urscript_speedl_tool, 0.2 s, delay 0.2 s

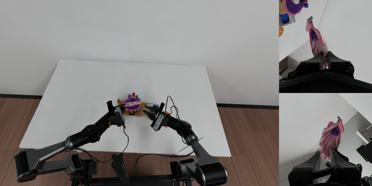R 55 739 407, -87 -2 49, -36 70 -62, 19. L -68 716 410, 54 29 79, -34 -78 52, 7. Camera 1053, 2 82 57, 100 -3 0

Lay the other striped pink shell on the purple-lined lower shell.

speedl(in_tool([0.002, -0.002, -0.003, 0.00, 0.00, 0.00]), a=5) # right
rq_move(207) # right
speedl(in_tool([0.006, -0.001, 0.002, 0.01, -0.01, -0.04]), a=5) # left
rq_move(255) # left
